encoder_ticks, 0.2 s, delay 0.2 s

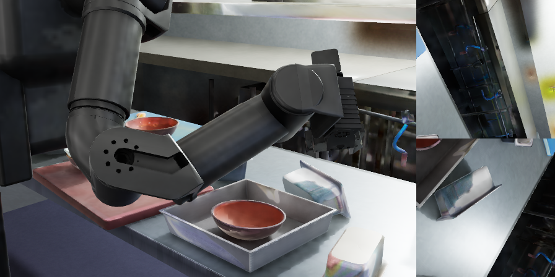R joints 30 -21 -42 -130 1 32 68, 337 -413 236, 71 41 -58, 60 -78 17, 56. L joints 27 22 27 -125 15 15 -41, 415 333 271, 86 -46 -20, -50 -84 -20, 55. Camera -495 -894 533, 69 67 -29, 70 -72 0
2389,1807,1572,569,2063,2408,2825,56,2360,2293,2361,621,2216,2222,1577,55

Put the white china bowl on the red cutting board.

2498,1738,1621,675,2124,1966,2882,45,2540,2346,2533,625,2127,1884,1399,45
